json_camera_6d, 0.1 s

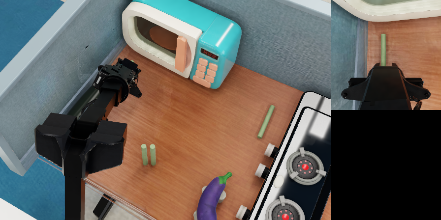R -97 -55 989, -12 4 99, 82 57 8, 21. Camera 857, 0 -49 -87
{"arm": {"position": [-0.097, -0.055, 0.989], "rotation": [0.561, -0.822, 0.099, 0.819, 0.569, 0.081], "gripper": 0.021}}

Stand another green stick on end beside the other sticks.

{"arm": {"position": [-0.100, -0.056, 0.993], "rotation": [0.564, -0.822, 0.081, 0.816, 0.570, 0.100], "gripper": 0.022}}
